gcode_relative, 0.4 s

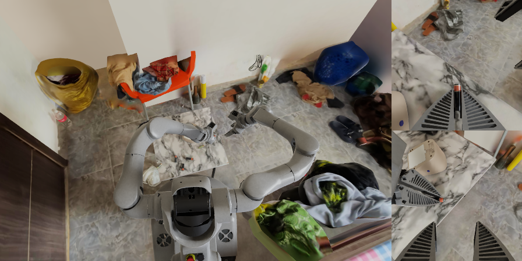R 535 -267 116, 24 30 -92, 80 -60 1, 74. L 536 -164 31, 36 -34 -87, -68 -73 0, 11. Camera -164 -7 1408, 48 -3 -87, -6 -100 -1

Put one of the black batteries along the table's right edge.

T1 G91 G1 X0.0 Y0.0 Z0.0 A0.0 B0.0 C0.0 S74.2
T2 G91 G1 X0.7 Y-2.2 Z-6.3 A0.4 B0.2 C-0.7 S0.0
